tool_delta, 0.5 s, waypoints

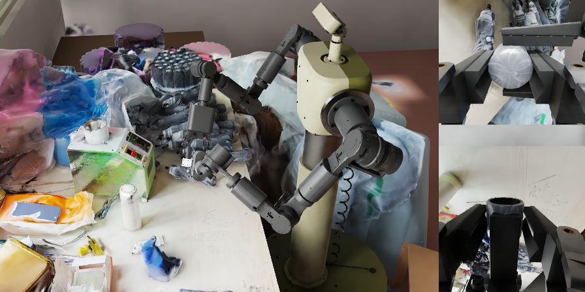R -91 1112 1537, -16 84 -51, 98 21 4, 35. L -90 1117 1532, -14 50 85, 14 -84 52, 32. Camera 1315, 0 56 83, 100 0 0

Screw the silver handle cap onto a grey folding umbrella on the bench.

R501501481499500498524 L500500500500500500468
